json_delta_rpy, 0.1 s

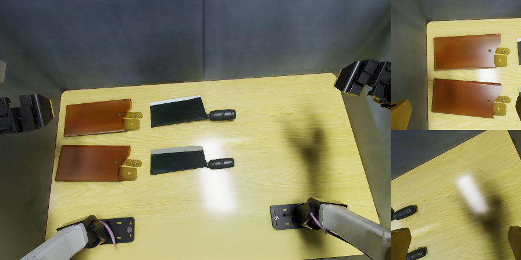R 274 -349 294, 45 0 -89, -36 -91 -18, 87. L 278 359 299, 47 1 -89, 2 -100 0, 91. Camera 94 17 697, 28 -2 -96, -7 -100 0

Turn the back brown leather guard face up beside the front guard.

{"done": true}
